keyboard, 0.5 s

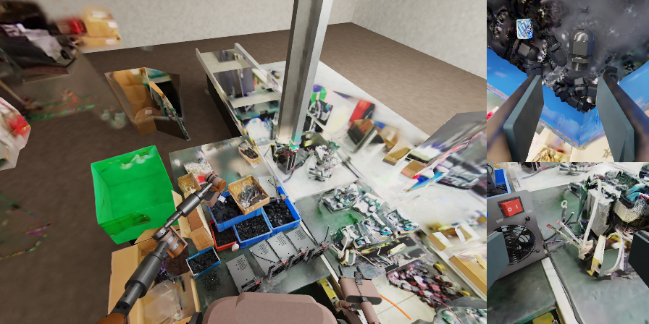R 500 1128 406, 5 38 92, 100 2 -6, 78. L -148 1124 781, 5 98 20, -48 20 -85, 35. Camera 1315, 0 71 70, 100 0 0

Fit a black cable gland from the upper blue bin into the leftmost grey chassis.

L> d4 f14 s1 e2 x1
